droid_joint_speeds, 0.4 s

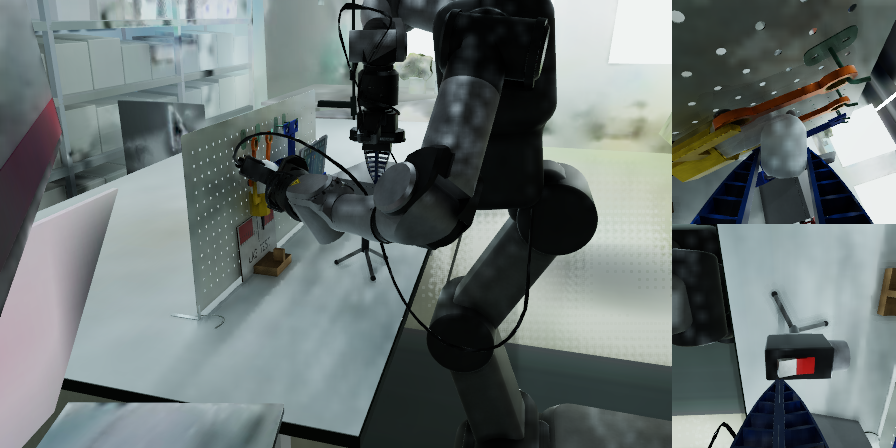R joints -105 -48 89 -130 88 -71 104, 227 -58 230, 0 2 -100, 100 0 0, 0. L joints -15 43 -35 -100 -23 -16 -30, 438 30 246, 62 -79 -1, -35 -29 89, 39. Camera -49 1175 575, 27 -90 -34, -96 -29 0

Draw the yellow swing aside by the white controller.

[0.00, 0.00, 0.00, 0.00, 0.00, 0.00, 0.00, 1.00, 0.01, 0.02, 0.01, -0.01, 0.01, -0.01, -0.01, 0.64]
